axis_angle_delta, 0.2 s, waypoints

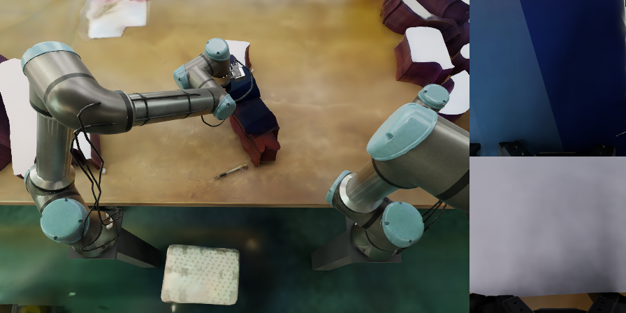R 332 -568 49, 0 0 -100, -99 11 0, 87. L 510 50 43, 0 0 -100, -94 -33 0, 88. Camera -194 -20 1095, 41 2 -91, 1 -100 -1

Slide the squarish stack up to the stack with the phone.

right position: -0.5 -1.2 -0.1; rotation: 0.33 0.53 0.78 0.7; gripper: 8.7
left position: -0.1 -2.5 -0.1; rotation: 0.08 0.30 0.95 0.3
